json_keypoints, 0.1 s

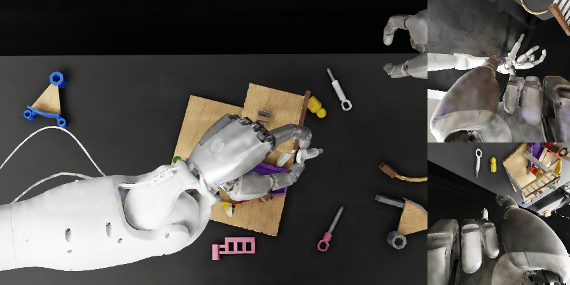R 583 -269 250, 1 26 -97, -100 6 0, 37, tips -51 -71 197, -48 -116 197, -26 -77 96, -8 -80 90, 10 -86 79. L 384 -94 342, 7 -87 -49, 94 -11 33, 18, tips -45 82 192, -44 108 192, -25 79 99, -6 81 93, 14 87 84. Camera 260 33 1030, 20 0 -98, 2 -100 0
{"right": {"points": [581.6, -300.2, 366.1, 611.4, -270.7, 250.2, 555.0, -267.2, 250.4], "thumb": [-51.1, -71.5, 197.2], "index": [-47.5, -116.5, 197.1], "middle": [-26.4, -77.1, 95.7], "ring": [-8.3, -80.0, 90.2], "little": [10.0, -86.2, 79.2]}, "left": {"points": [375.5, 10.3, 401.7, 401.9, -95.9, 348.9, 366.1, -91.6, 336.0], "thumb": [-45.3, 81.6, 191.7], "index": [-43.9, 108.5, 192.2], "middle": [-24.8, 79.4, 98.5], "ring": [-5.6, 81.1, 93.1], "little": [13.8, 86.8, 83.6]}}

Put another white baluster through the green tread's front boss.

{"right": {"points": [581.8, -300.3, 366.1, 612.6, -270.7, 250.2, 553.8, -267.2, 250.4], "thumb": [-50.8, -72.1, 197.1], "ring": [-8.3, -80.1, 90.2], "little": [9.9, -86.3, 79.0]}, "left": {"points": [373.6, 20.6, 417.2, 391.3, -84.6, 361.3, 372.6, -82.3, 354.6], "thumb": [-45.4, 81.3, 191.8], "index": [-43.8, 108.2, 192.1], "middle": [-24.8, 79.4, 98.6]}}
